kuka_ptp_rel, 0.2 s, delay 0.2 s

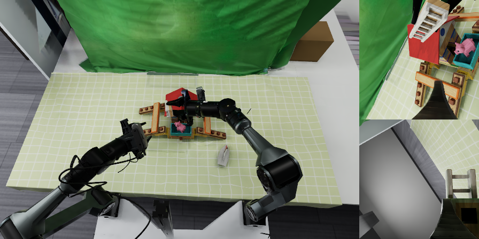R joints 28 96 -74 78 45 23, 333 52 259, 21 91 -37, -55 -20 -81, 31. L joints -41 48 -44 10 33 33, 227 137 263, 69 -47 -55, -72 -41 -56, 49. Camera -83 -6 977, 45 3 -89, 5 -100 0

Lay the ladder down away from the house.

R: PTP_REL {A1 0.39, A2 -0.44, A3 1.97, A4 0.37, A5 -0.04, A6 0.71}
R: GRIP(0.0)
L: PTP_REL {A1 0.40, A2 1.54, A3 0.18, A4 -1.01, A5 -2.15, A6 2.03}
L: GRIP(49.8)
